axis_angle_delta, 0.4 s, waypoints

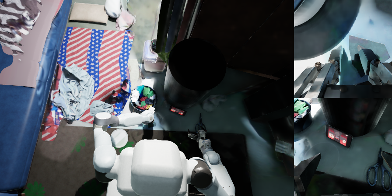R 293 -340 219, 78 20 -59, 26 -97 0, 101. L 375 17 22, 14 -5 -99, -39 -92 0, 29. Camera 58 36 1570, 32 1 -95, 6 -100 1

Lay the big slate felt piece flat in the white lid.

left position: -0.1 0.0 -0.9; rotation: 0.04 0.97 0.25 0.4; gripper: 2.8
